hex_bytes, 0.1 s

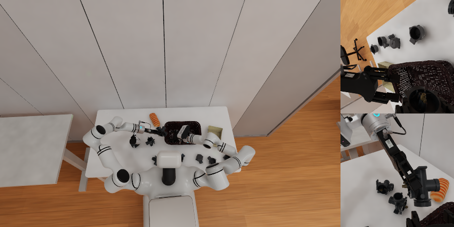R 9 1211 539, -68 62 39, 49 0 87, 51. L -72 1207 557, 80 59 10, -59 74 32, 54. Camera 1444, 0 86 51, 100 0 0

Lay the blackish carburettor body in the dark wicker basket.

8117F981C81680B7EF2CC800800800800800800CA4
